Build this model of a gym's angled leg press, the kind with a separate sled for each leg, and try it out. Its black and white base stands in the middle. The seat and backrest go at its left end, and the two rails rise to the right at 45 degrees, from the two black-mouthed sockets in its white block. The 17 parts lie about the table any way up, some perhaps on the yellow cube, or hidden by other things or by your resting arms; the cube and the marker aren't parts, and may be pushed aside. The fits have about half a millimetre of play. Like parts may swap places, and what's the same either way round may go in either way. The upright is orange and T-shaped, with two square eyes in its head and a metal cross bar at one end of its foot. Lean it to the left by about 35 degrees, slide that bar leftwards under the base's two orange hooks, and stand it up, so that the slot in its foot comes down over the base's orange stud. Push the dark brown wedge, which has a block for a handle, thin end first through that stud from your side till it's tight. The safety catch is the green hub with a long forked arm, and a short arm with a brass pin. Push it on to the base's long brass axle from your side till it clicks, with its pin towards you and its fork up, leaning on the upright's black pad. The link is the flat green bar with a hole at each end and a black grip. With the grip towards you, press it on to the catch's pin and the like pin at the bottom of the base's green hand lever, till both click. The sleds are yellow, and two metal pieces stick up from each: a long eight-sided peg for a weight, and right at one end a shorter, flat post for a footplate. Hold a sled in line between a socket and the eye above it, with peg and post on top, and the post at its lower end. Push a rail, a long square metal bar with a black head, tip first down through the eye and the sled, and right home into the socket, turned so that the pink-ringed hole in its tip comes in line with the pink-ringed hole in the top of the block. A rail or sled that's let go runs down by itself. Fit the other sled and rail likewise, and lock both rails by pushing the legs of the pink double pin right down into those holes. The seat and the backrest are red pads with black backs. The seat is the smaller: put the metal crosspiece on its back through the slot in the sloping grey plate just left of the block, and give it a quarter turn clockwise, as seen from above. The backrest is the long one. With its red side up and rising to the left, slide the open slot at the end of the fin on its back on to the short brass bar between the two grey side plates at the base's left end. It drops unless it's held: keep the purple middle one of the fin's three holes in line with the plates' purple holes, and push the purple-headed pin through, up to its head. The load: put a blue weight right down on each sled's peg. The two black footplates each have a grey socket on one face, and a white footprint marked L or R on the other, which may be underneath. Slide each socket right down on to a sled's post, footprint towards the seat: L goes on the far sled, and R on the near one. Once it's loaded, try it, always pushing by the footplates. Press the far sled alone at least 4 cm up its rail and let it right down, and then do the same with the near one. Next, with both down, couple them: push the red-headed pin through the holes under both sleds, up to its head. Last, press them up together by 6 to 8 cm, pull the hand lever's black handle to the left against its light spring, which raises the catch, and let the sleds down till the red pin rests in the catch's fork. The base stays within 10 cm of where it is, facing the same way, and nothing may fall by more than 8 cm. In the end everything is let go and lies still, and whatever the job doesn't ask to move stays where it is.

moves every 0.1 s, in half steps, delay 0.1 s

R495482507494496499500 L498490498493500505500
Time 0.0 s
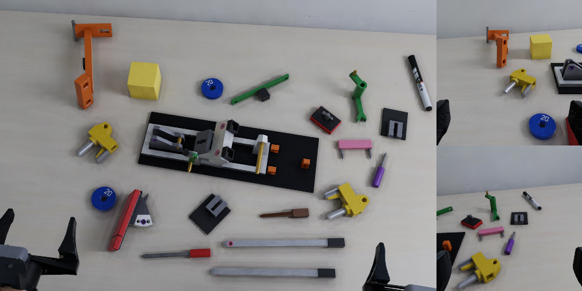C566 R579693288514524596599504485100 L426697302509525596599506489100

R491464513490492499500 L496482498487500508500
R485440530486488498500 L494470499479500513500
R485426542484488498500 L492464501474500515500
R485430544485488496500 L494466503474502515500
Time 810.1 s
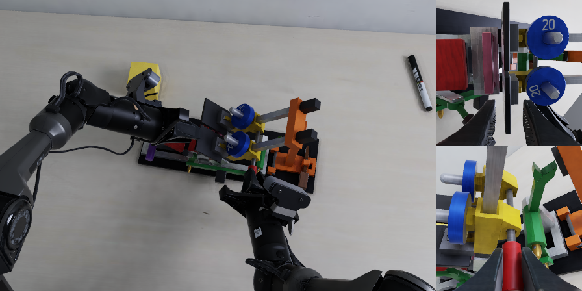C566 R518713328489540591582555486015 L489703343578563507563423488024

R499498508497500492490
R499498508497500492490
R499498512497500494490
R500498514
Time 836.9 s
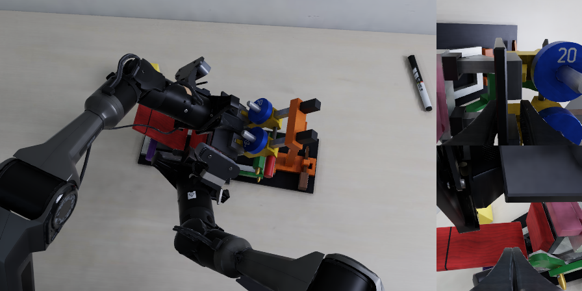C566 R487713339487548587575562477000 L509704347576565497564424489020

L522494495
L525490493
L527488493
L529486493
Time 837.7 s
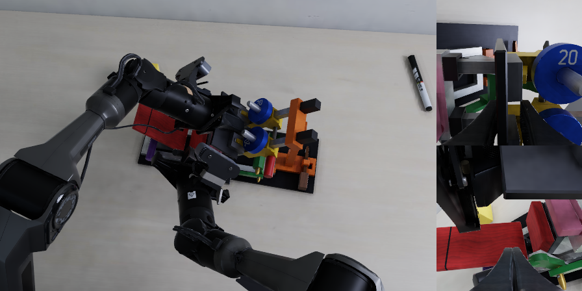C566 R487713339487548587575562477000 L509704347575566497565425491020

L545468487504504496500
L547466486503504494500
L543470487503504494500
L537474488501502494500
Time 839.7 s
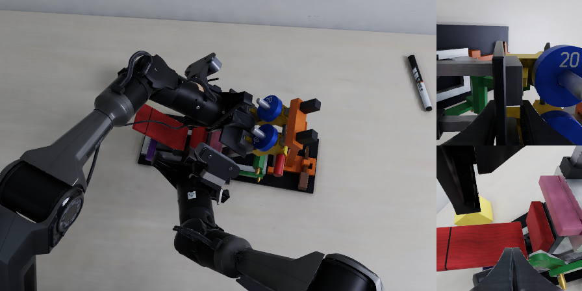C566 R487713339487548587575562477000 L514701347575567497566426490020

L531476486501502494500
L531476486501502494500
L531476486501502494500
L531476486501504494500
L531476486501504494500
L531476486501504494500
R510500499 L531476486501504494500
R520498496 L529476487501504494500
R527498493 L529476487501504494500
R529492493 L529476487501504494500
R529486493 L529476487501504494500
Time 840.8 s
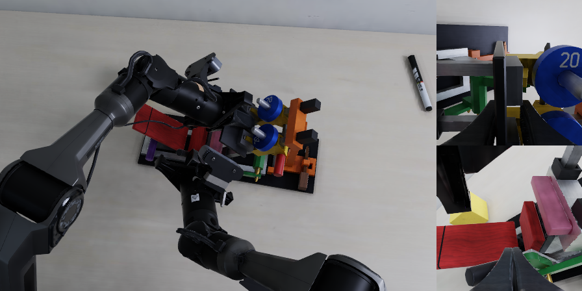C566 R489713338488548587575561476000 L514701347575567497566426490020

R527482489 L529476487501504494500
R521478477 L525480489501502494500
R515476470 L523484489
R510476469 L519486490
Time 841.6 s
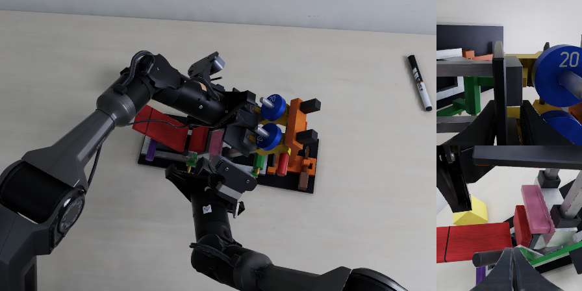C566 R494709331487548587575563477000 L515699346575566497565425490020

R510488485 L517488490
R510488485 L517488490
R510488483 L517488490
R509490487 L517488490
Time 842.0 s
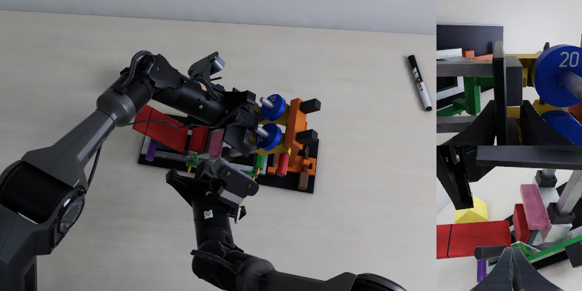C566 R494707329487548587574563477000 L515699346575566497565425490020

R507492493 L517488490
R508494497 L517488490
R508494497 L517488490
R508494497 L517488490
R508494497 L517488490
R508494497 L517488490
R508494497 L517488490
R506496497 L517488490
R506496497 L517488490
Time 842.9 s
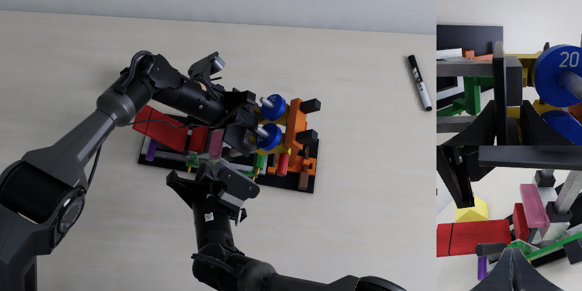C566 R494707328487548587574563477000 L515699346575566497565425490020

R506496497 L517488490
R504496498 L517488490
R504496498 L517488490
R504496498 L517488490
R504496500 L517488490
R504496500 L517488490
L517488490
L517488490
L517488490
L517488490
L517488490
L517488490
L507496493
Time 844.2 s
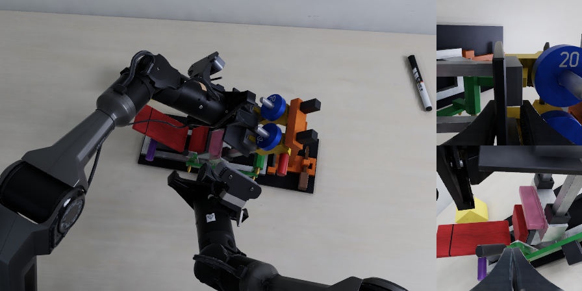C566 R495706328487547587575563477000 L515699346575566497565425490020

L497506494
L488514497
L478520499
L470526504
L463530508
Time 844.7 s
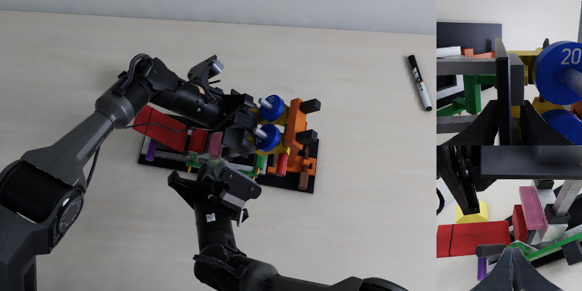C566 R495706328487547587575562477000 L515701345577564496563423489020

L459530511
L457530513
L457530513
L457530513
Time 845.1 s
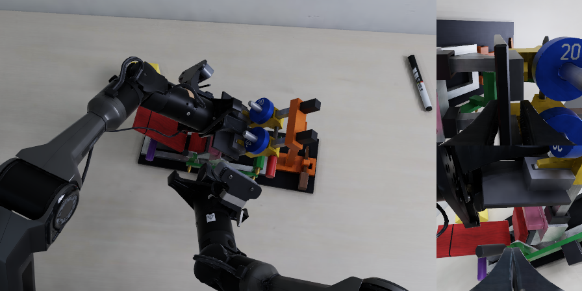C566 R495706328487547587575562477000 L510705346577564496563423489020

L461530513
L463530510
L473522509
L475520509
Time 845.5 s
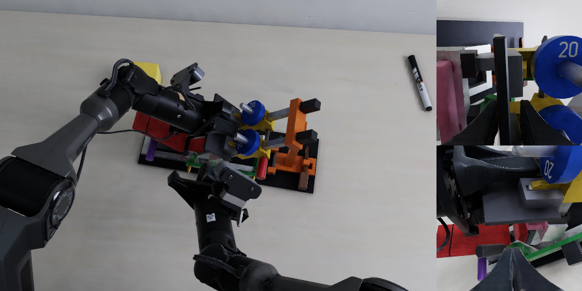C566 R495706328487547587575562477000 L506708347577564496563423488020

L475520509
L479518507
L477520507
L477520507
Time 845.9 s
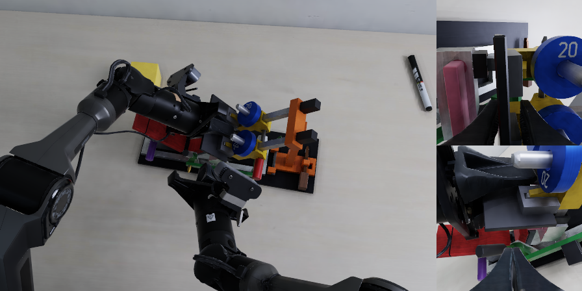C566 R495706328487547587575562477000 L504710347577563496563423488020

L477518507
L477520507
L475520507
L479518507
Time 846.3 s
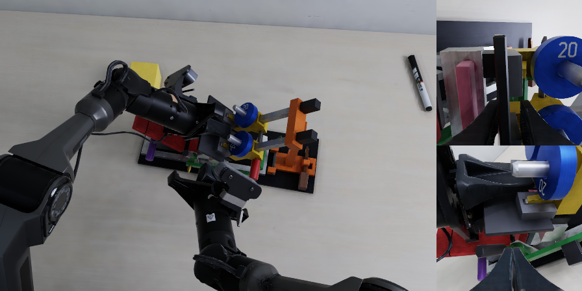C566 R495706328487547587575562477000 L503711347577563496563423488020

L482514504
L484512504
L486510504
L486510504
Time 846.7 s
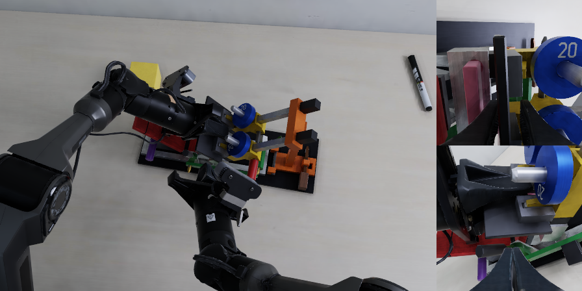C566 R495706328487547587575562477000 L502712347577563496563423488020

L486510504
L486510504
L486510504
L488510503
L490508501
L492508499
L494508499
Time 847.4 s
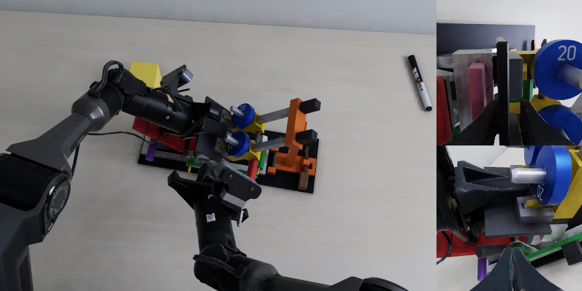C566 R495706328487547587575562477000 L501712348578563497562423488020

L494508499
L494508499
L494508499
L494508499
L496508498
L498508496
L498508496
L498506496
L498506498
L498506498
L498506498
L498506498
L498506498
L504502496
L507498495
L511496495
L513492494
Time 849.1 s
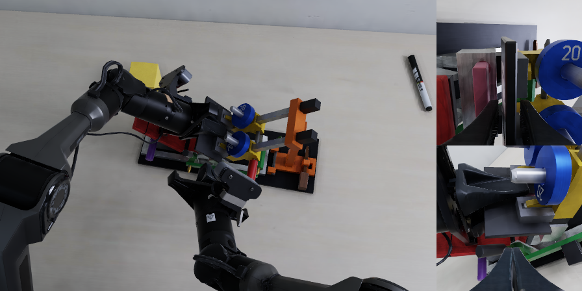C566 R495706328487547587575562477000 L501712348577563497563423489020

L517488494
L520484496
L520482498
L520478500
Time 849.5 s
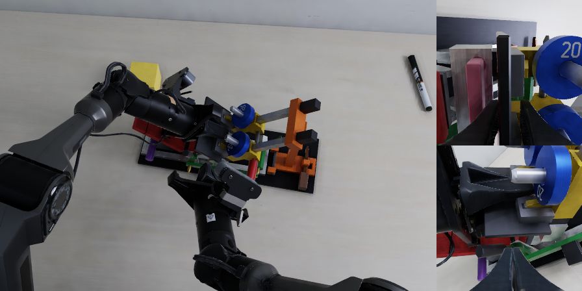C566 R495706328487547587575562477000 L502713347577564495563423490020

L522476497
L526472497
L530468496
L534466494
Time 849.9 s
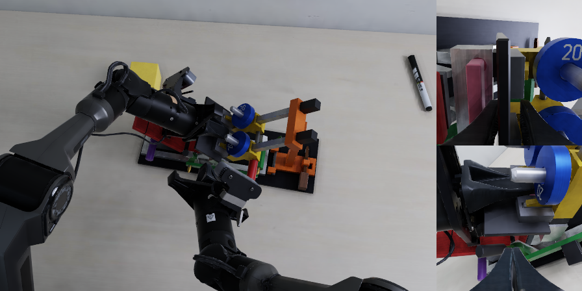C566 R495706328487547587575562477000 L502713347576565496565424491020

L536462494505502495500
L539458491505502495500
L541454491505502493500
L545450491505502493500
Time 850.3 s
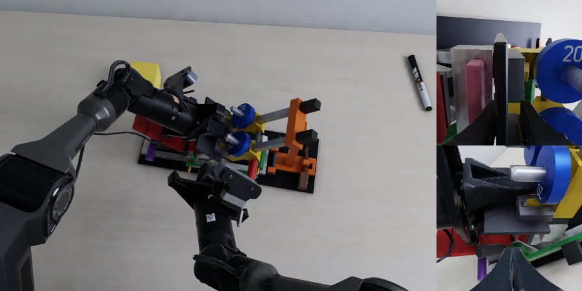C566 R495706328487547587575562477000 L502713347574567496566426492020

L549448490507504491500
L551444490507504491500
L549444490507502489500
L547444488505502491500
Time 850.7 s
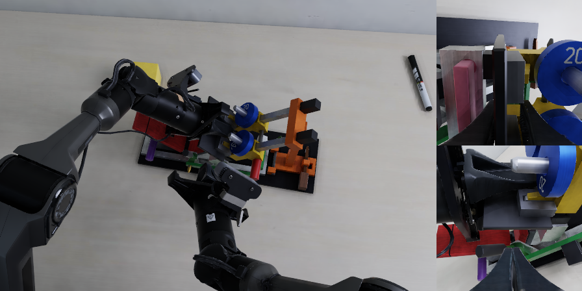C566 R495706328487547587575562477000 L504711347574567496567426491020

L547444488505502491500
L547442488505502491500
L547440488507502489500
L547442488507502489500
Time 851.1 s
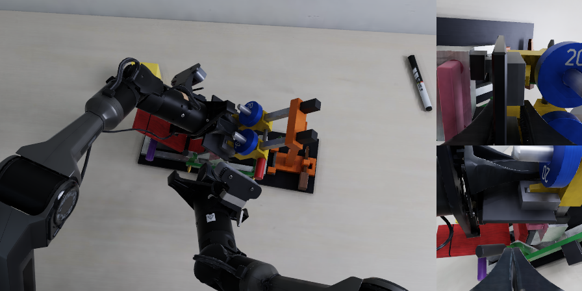C566 R495706328487547587575562477000 L507710347574568496567426492020

L547442488507502489500
L547442490505502489500
L545442491505502491500
L545440489507502491500
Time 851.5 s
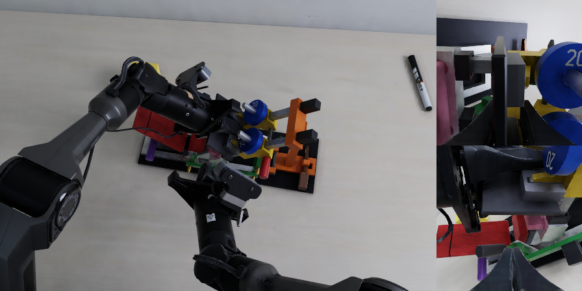C566 R495706328487547587575562477000 L509708346574567496567426492020

L543442489507502491500
L543444491505502489500
L545442491507502489500
L545440489507502489500
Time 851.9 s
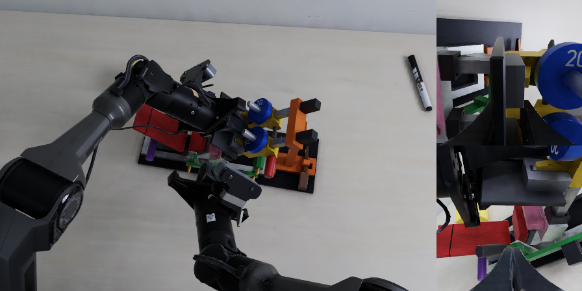C566 R495706328487547587575562477000 L511706346574568495567426491020

L543444491505502489500
L539448491505502491500
L535450492505502489500
L529456493505500491500
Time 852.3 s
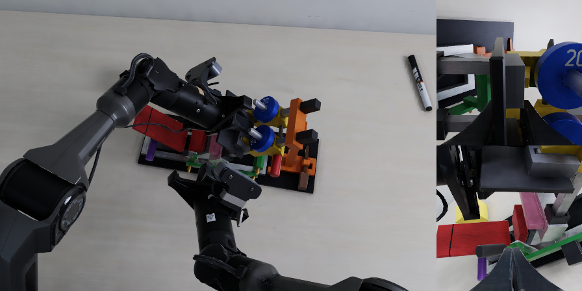C566 R495706328487547587575562477000 L514703346574567495567426491020

L525460493505500491500
L525460493505500491500
L525460493505500491500
L525460493505500491500
L525460493505500491500
L525460493505500491500
L525460493505500491500
L525462493505502491500
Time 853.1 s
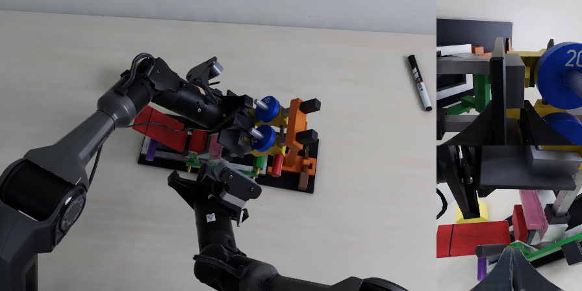C566 R495706328487547587575562477000 L514703346574567495567426491020

L520468496505502491500
L512478499503500494500
L506486499
L504488500
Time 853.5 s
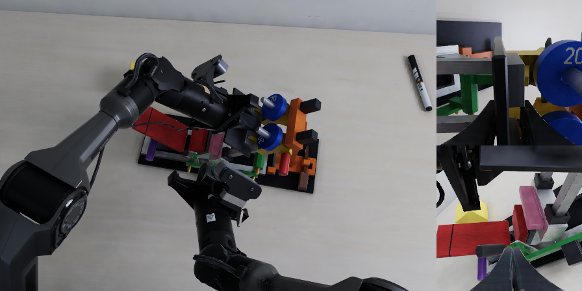C566 R495706328487547587575562477000 L516700345575566496565425490020

L504488500
L504488500
L504488500
L504488500
L502488500
L502488500
L502490500
L502490500
L502490500
R498508514 L498494500
R493516529 L494498503
R489522542 L493500505
R486526550 L491502505
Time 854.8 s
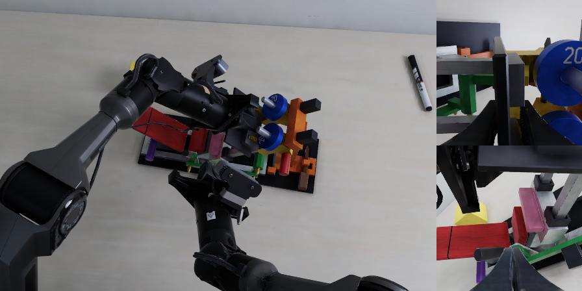C566 R495707330488547587575562477000 L517700345576565496564424489020

R481526547 L491502505
R481524541 L491500505
R483518526 L491502505
R478512517 L491502505
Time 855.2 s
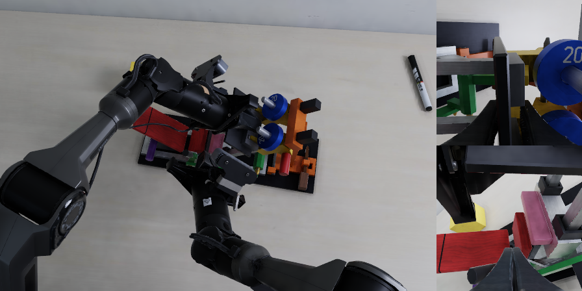C566 R494710336488547587575562477000 L517700345576564496564424489020

R473510511 L490500503
R477508509 L491500505
R478510505 L491502505
R476510505 L491500505
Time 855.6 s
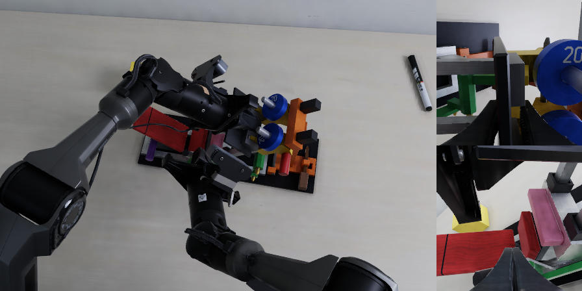C566 R492711338488547588575563477000 L517700345577564496564424489020

R474510505 L491500505
R474510505 L491502505
R474510503 L491502505
R478510503 L491500505
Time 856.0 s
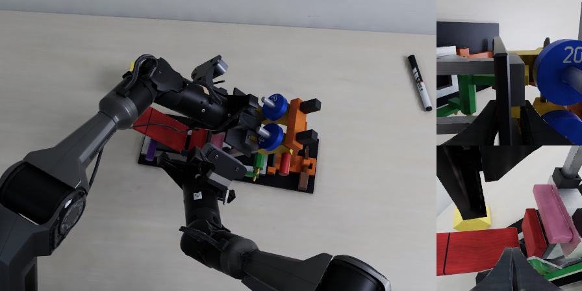C566 R489711339488547587574563477000 L517700345577564496564424489020

R484508502 L491500505
R488508501 L491502505
R490508501 L491502505
R490508501 L491500505
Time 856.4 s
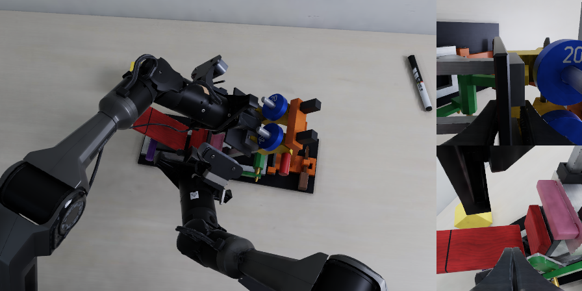C566 R488712339488547587574563476000 L517700345577564496564424489020

R490506501 L491500505
R490506501 L491502505
R492506501 L491502505
R492506501 L491502505
R490506501 L490502503
R490506501 L491500505
R492506501 L493500505
R492506501 L493500505
R490506501 L493500505
R490506501 L493500505
R490506501 L493500505
R490506501 L493500505
R490506501 L492500503
R494506501 L494500501
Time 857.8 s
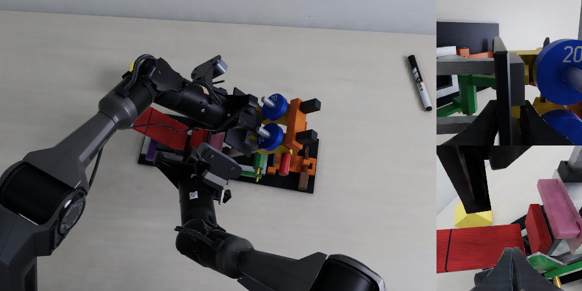C566 R488712339488547587574563477000 L517700345577564496563424489020

R496504500 L496500500
hold
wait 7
L490510501500500500505
L478516505500500500505
